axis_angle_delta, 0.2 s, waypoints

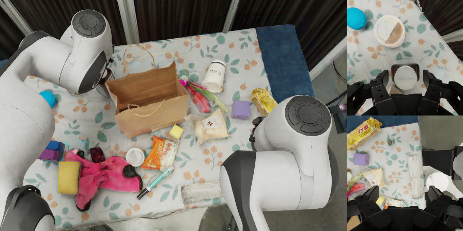R 322 -251 309, -3 1 -100, -100 3 3, 85. L 626 157 165, 10 14 -99, 82 -57 0, 60. Camera 203 -45 1143, 26 -1 -96, -6 -100 0

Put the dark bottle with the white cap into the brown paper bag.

right position: 0.1 -0.2 -0.2; rotation: -0.21 -0.02 0.98 1.9; gripper: 6.8
left position: 0.0 0.0 0.0; rotation: 0.85 -0.48 0.23 0.1; gripper: 2.0
